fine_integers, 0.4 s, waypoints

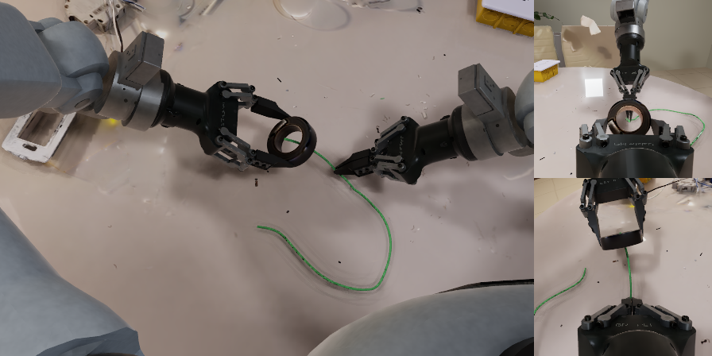R 395 -62 32, 9 69 -72, 96 -26 -13, 2. L 409 19 88, -11 -93 -36, -99 11 0, 65. Camera -17 204 868, 42 -17 -89, -8 -98 15
39451,-6214,3220,-20203,-14585,-6894,197,40889,1905,8785,13743,-15398,9405,6535

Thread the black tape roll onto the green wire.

39508,-6185,3201,-20198,-14592,-6893,0,40728,-669,5832,13487,-15218,9611,2403
